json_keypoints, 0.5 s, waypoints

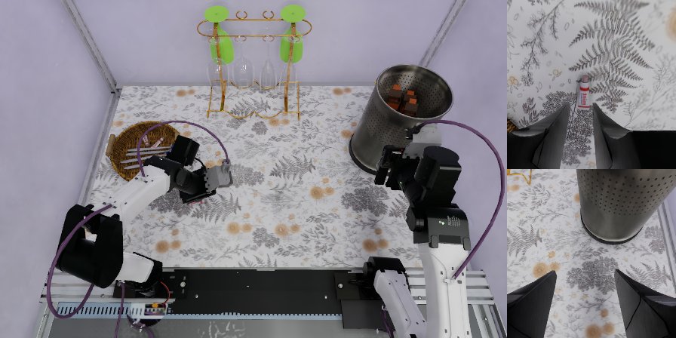R 237 -317 268, 90 -5 -44, -5 -100 0, 61. L 252 188 58, 20 -38 -90, -97 -22 -12, 24. Camera -171 14 943, 50 1 -86, 1 -100 -1
{"right": {"points": [129.3, -311.0, 320.3, 239.1, -276.1, 267.7, 235.1, -357.2, 268.1]}, "left": {"points": [227.8, 233.5, 166.2, 230.1, 183.2, 55.0, 273.1, 193.0, 60.3]}}

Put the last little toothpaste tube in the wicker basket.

{"right": {"points": [129.2, -311.0, 320.1, 239.0, -275.8, 267.5, 234.9, -357.5, 267.8]}, "left": {"points": [248.9, 227.9, 131.4, 233.4, 185.0, 18.1, 277.7, 194.5, 17.5]}}
